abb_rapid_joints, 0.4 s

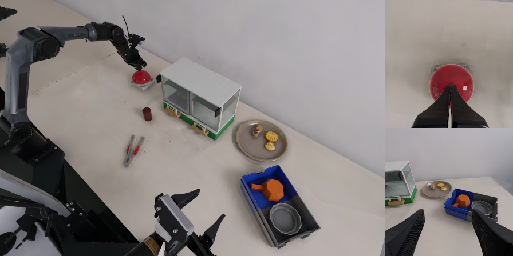R joints -16 6 -8 2 22 -2, 183 -327 227, 96 -11 -26, -12 -99 -1, 69. L joints 2 130 -102 -2 48 1, 528 335 99, 37 2 -93, 5 -100 0, 0. Camera 44 -403 698, 48 40 -78, 65 -76 0
T_ROB_R: MoveAbsJ [-15.7,5.7,-7.7,2.4,22.1,-2.3], vmax, fine, tool0;
T_ROB_R: g_MoveTo 68.9;
T_ROB_L: MoveAbsJ [2.5,129.9,-101.9,-1.7,47.6,1.2], vmax, fine, tool0;
T_ROB_L: g_MoveTo 0.0;

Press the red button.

T_ROB_R: g_MoveTo 69.7;
T_ROB_L: MoveAbsJ [2.5,131.2,-99.6,-2.1,43.0,1.7], vmax, fine, tool0;
